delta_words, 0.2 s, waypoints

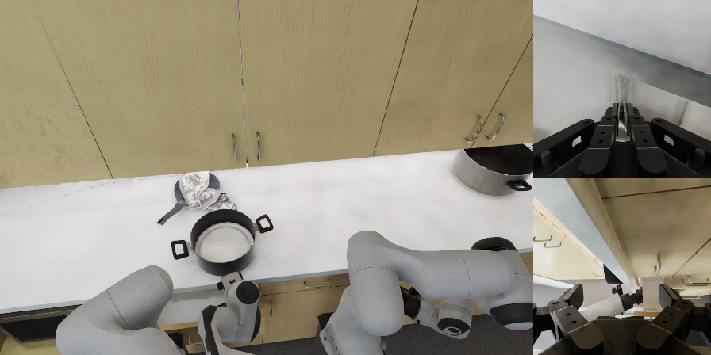R 404 1206 606, -91 -15 38, -16 99 0, 85. L -135 1264 580, -24 92 32, 87 6 49, 8. Camera 1149, 0 71 71, 100 0 0

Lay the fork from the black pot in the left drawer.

R right 0 open 1 L down 8 away 3 cw 1 tipright 1 close 8
